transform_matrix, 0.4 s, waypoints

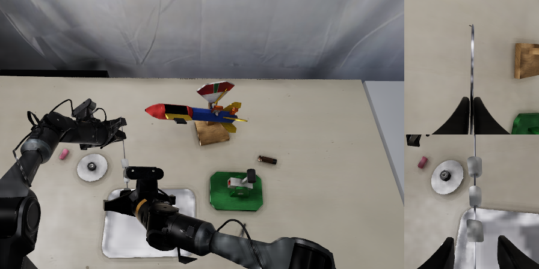R 239 132 170, 51 41 -75, 19 -91 -37, 37. L 428 190 130, 34 -53 -77, 15 -78 61, 2. Camera -4 -3 926, 48 -5 -88, -2 -100 4
right matrix: 0.840 0.186 0.509 0.239 -0.049 -0.909 0.413 0.132 0.540 -0.373 -0.755 0.170; gripper: 0.037
left matrix: 0.926 0.153 0.345 0.428 0.327 -0.781 -0.532 0.190 0.188 0.606 -0.773 0.130; gripper: 0.002

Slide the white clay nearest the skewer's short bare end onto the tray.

right matrix: 0.841 0.185 0.509 0.239 -0.050 -0.909 0.413 0.131 0.539 -0.373 -0.755 0.171; gripper: 0.036
left matrix: 0.919 0.150 0.365 0.434 0.341 -0.767 -0.543 0.190 0.198 0.624 -0.756 0.139; gripper: 0.000
